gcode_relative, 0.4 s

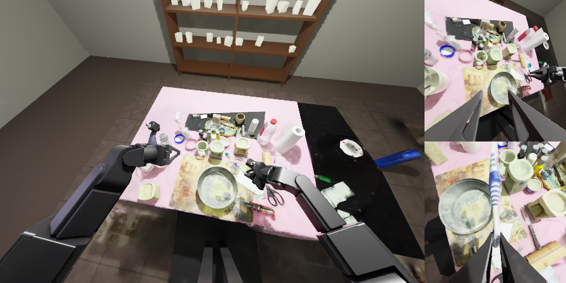R 384 -144 169, 31 51 -80, 85 -53 -1, 12. L 428 174 330, 42 -52 -74, -32 -85 41, 45. Base. Camera 219 24 776, 50 0 -87, 0 -100 0

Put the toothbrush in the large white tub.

T1 G91 G1 X1.1 Y29.4 Z3.6 A3.6 B-2.0 C0.4 S0.0
T2 G91 G1 X-2.7 Y-43.9 Z18.0 A-4.4 B2.4 C-2.8 S45.3
